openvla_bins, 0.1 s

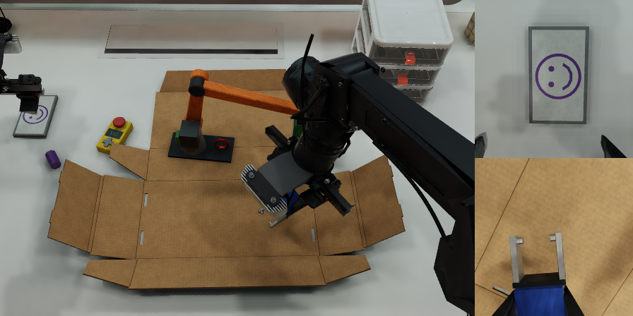R 79 65 726, -26 65 72, -58 -70 42, 30. L -395 -84 824, -2 28 96, 100 0 2, 81. Camera 698, 0 -58 -82

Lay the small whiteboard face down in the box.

129 135 135 129 130 129 51 129 127 128 129 128 128 238
